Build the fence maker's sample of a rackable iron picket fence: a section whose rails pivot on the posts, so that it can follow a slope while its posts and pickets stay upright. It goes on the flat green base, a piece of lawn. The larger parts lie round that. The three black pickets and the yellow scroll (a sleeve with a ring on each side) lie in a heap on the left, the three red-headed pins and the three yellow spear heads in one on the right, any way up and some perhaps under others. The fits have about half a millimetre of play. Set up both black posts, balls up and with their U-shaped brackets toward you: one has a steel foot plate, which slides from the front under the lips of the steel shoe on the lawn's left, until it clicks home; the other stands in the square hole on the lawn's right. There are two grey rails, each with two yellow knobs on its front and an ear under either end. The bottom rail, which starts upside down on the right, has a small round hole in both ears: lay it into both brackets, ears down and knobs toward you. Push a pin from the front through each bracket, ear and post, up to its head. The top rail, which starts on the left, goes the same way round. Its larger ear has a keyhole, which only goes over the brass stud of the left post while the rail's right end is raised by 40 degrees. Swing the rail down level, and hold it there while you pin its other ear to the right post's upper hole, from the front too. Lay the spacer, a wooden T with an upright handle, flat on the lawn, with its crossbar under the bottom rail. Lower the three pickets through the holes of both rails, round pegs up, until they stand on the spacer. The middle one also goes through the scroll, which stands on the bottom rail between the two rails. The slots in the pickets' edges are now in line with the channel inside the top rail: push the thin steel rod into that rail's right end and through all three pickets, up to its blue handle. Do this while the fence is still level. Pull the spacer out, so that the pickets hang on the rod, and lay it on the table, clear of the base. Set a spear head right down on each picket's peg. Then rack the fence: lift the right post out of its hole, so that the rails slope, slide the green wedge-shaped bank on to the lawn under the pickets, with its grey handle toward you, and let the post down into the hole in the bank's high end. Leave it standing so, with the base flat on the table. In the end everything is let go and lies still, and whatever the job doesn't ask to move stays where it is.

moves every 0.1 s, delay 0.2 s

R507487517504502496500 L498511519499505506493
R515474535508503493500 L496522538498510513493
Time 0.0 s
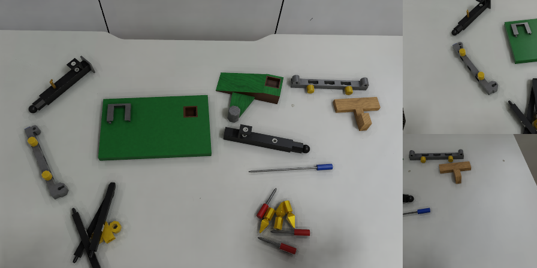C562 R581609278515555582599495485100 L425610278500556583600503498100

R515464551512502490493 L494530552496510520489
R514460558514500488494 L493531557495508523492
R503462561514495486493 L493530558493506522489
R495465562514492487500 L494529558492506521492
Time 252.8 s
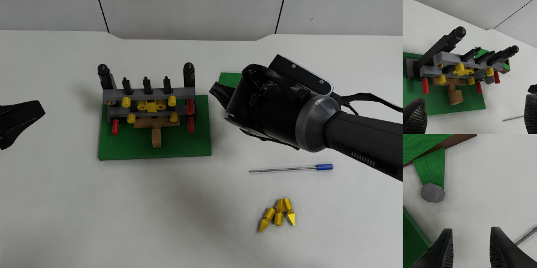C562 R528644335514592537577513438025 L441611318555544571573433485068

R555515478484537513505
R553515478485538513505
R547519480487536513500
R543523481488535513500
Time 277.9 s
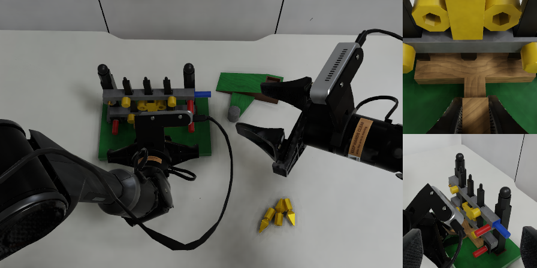C562 R519615323418530548551501586069 L480666337495563578600500507016

L502492467
L492479470501496497490
L481467476502494495490
L462462488504488492490
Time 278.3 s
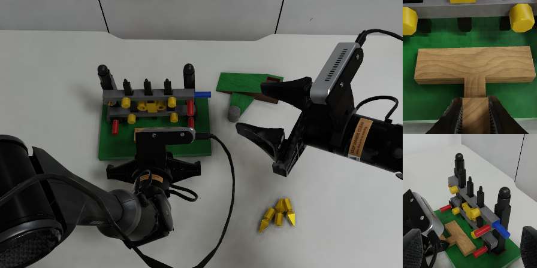C562 R519615323418530548551501586069 L481665328495563577600500506016

L448464495505485490490
L438476498504481491490
L433485500503479493490
L435501500501480498490
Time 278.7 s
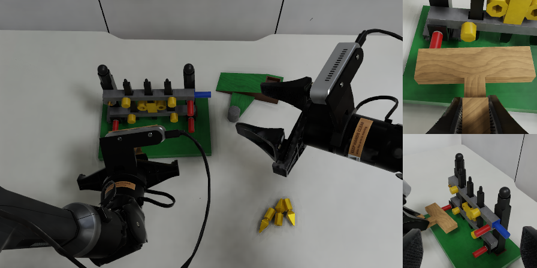C562 R519615323418530548551501586069 L468654323491561578598492517016

L437513499499481501490
L440524499497481505490
L442533498494482507490
L455533499495485506490
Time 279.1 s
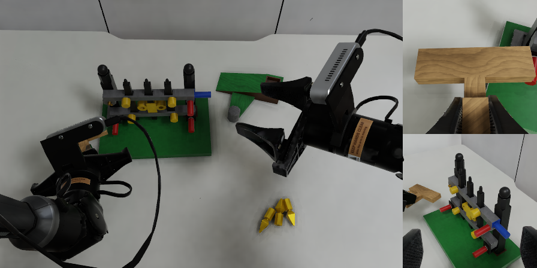C562 R519615323418530548551501586069 L447655323474562574591490540016

L467530499496489504490
L483523500499494502490
L494519501
L499510503
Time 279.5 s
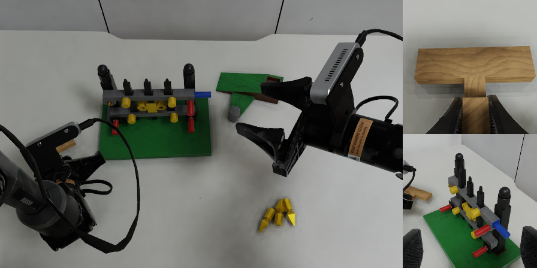C562 R519615323418530548551501586069 L432666323458564565584499555016

L501503504
L502501504
L502500503
L502500503
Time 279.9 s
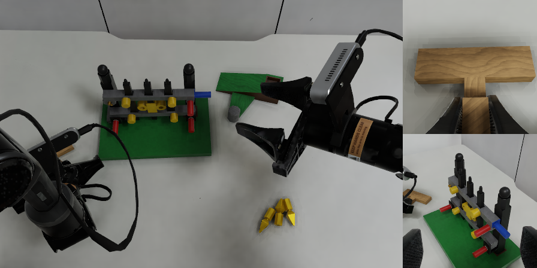C562 R519615323418530548551501586069 L431670323457564564583500556016

L502500503
L501500502
hold
hold
hold
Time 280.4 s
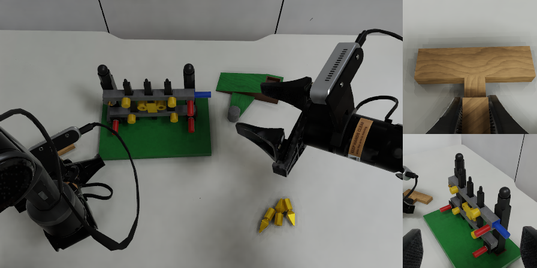C562 R519615323418530548551501586069 L431670323458563565583499556016

R506513490492511497492 L500500500500500500514
R512526480483522494492
R517538473476530492487 L500500500500500500511
R522543472472532491491
R524544472469531491487 L505491491
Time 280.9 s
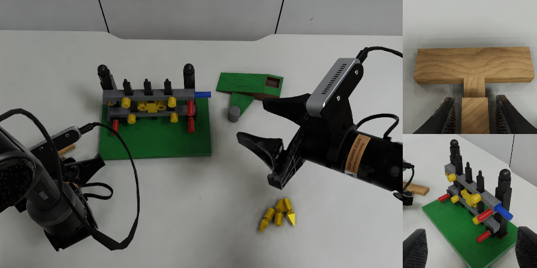C562 R520620319426539554561507579060 L431670323458563565583499556028

R524543471467530491491 L511483482
R523540472467529490488 L513475478498500494500
R522538472467528489492 L511473476495498489500
R520532475467527487490 L506473481494499482507
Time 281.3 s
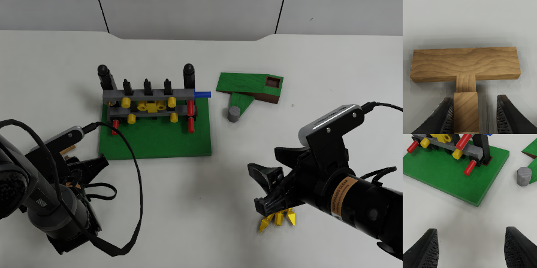C562 R526634309450565557584520550044 L435666322459563566583496555029

R516528476467526487493 L505475486493500477507
R514527476468524485491 L503469491495504471509
R513526476468524484494 L504463495497508467507
R513529479469525484493 L506459496501513469510
